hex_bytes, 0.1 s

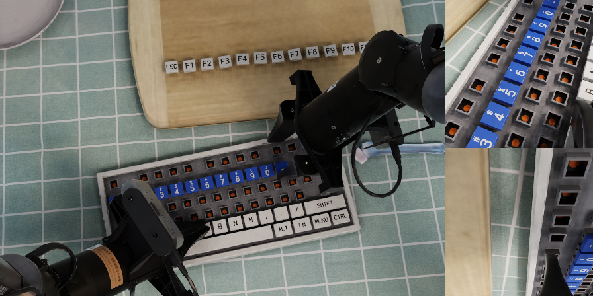R 54 827 276, -48 87 -11, 20 -1 -98, 43. L -52 841 187, 68 58 46, 56 0 -83, 0. Camera 872, -2 94 33, 100 3 0

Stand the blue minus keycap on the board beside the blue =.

8157FF81B8008008008E38008008007F57FD802FFF
